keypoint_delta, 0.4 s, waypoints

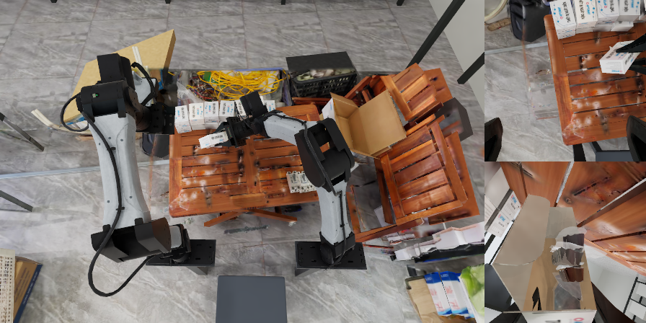R -91 797 503, -85 53 -1, 30 46 -83, 37. L -234 580 411, 0 90 44, 100 1 -2, 98. Camera 883, 0 89 46, 100 0 0

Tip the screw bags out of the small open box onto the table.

R556498510484462476476450478 L500500500
